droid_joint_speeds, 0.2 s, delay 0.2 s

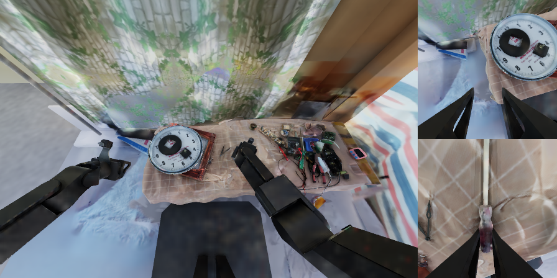R joints -12 3 26 -66 -26 -52 63, 480 -156 16, 7 -5 -100, -50 -86 1, 19. L joints -20 -55 -15 105 49 11 -34, 411 376 170, 55 -11 -83, -19 -98 1, 51. Torso joints 123. Base. Camera 217 24 700, 51 -1 -86, 0 -100 1

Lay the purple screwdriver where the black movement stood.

[0.00, 0.00, 0.00, 0.00, 0.00, 0.00, 0.00, 0.60, 0.00, 0.00, 0.00, 0.00, 0.00, 0.00, 0.00, 0.48, 0.000, 0.000, 0.000, 0.00]
